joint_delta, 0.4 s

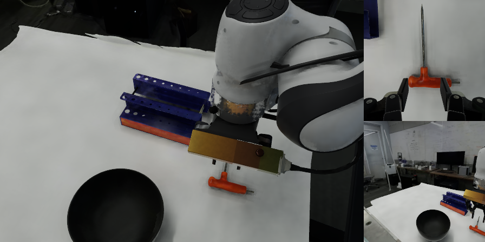R joints 32 -4 -21 -149 -4 145 96, 425 88 67, 0 -1 -100, -99 -14 0, 46. Camera 372 440 622, 25 -57 -78, -92 -39 0

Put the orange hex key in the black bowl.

R501541500490523550482501
